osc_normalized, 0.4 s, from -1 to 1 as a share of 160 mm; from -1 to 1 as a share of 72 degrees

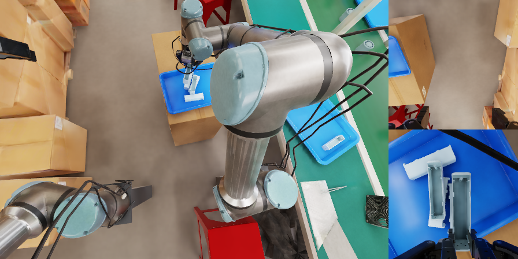R 615 -82 29, 1 0 -100, 33 94 0, 23. L 375 359 424, 48 -1 -87, 3 100 0, 88. Camera 68 -3 764, 27 -9 -96, -11 -99 6

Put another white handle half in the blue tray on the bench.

[0.000, -0.004, 0.002, 0.000, 0.000, 0.000, 1.00, 0.000, 0.000, 0.000, 0.000, 0.000, 0.000, -1.00]
